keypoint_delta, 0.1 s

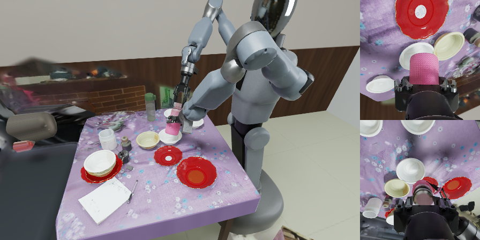R -6 517 916, -24 84 -49, 81 -10 -57, 53. L -35 613 864, -34 69 63, -93 -33 -14, 76. Camera 773, 0 56 83, 100 0 0

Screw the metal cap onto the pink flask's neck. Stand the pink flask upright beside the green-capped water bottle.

R500501500534495478466502523 L500497503538511509463484497
